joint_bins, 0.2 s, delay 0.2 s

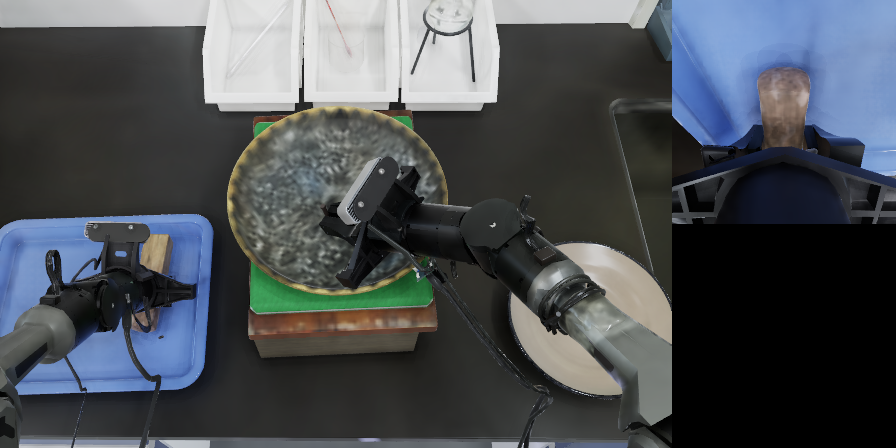R joints 27 101 -69 71 31 -89, 376 12 190, 41 73 -54, -88 48 -1, 5. L joints -2 99 -42 -7 7 7, 364 281 33, 51 -3 -86, 5 100 0, 36. Camera -1 -1 869, 48 2 -88, 0 -100 -2

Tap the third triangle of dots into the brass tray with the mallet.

128 128 128 128 128 128 0 123 106 109 125 161 128 0
